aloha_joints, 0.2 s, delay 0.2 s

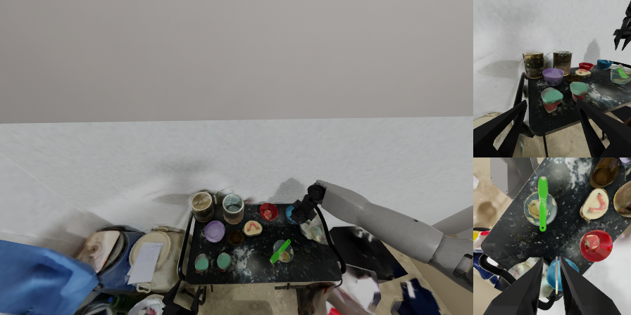R joints -40 -53 65 90 13 11 75, 494 -239 164, -20 25 -95, 76 65 1, 28. L joints -48 14 1 -99 12 -36 14, 258 248 107, 96 -28 -5, -28 -96 0, 84. Torso joints -88. Base. Camera 157 59 897, 74 0 -67, 0 -100 0
[-0.836, 0.242, 0.012, -1.725, 0.206, -0.631, 0.246, 0.93, -0.690, -0.922, 1.136, 1.571, 0.230, 0.186, 1.308, 0.31, -0.088, 0.000, 0.000, 0.000]

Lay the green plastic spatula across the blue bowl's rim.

[-0.836, 0.242, 0.012, -1.725, 0.206, -0.631, 0.246, 0.95, -0.616, -0.940, 1.128, 1.736, 0.314, 0.016, 1.288, 0.42, -0.088, 0.000, 0.000, 0.000]
